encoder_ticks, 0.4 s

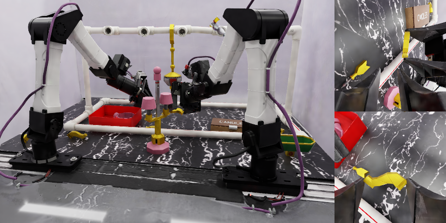R joints 34 97 37 36 -7 14, 348 -41 85, 69 60 -40, 55 -80 -25, 71. L joints -18 102 55 5 41 -34, 348 59 98, 33 -80 -50, -22 -58 78, 30. Camera -589 -155 383, 94 15 -31, 16 -99 0
2431,3147,2472,2456,1969,2204,71,1843,3214,2674,2109,2518,1660,30

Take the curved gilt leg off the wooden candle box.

2431,3280,2450,2704,1751,2139,57,1822,3228,2682,2063,2524,1617,30
